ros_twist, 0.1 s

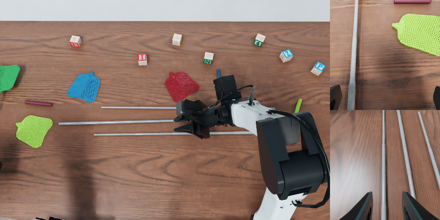R 318 -39 72, -1 85 -52, 100 1 0, 30. L 196 527 72, 78 -10 -61, -12 -99 0, 90. Camera 3 -16 893, 41 2 -91, 1 -100 -2

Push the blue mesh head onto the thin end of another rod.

right_twist: {linear: {x: -0.001, y: -0.004, z: 0.003}, angular: {x: 0.00, y: 0.00, z: 0.00}}
right_gripper: {position: 0.030}
left_twist: {linear: {x: 0.130, y: -0.101, z: 0.007}, angular: {x: 0.11, y: 0.30, z: -0.10}}
left_gripper: {position: 0.091}
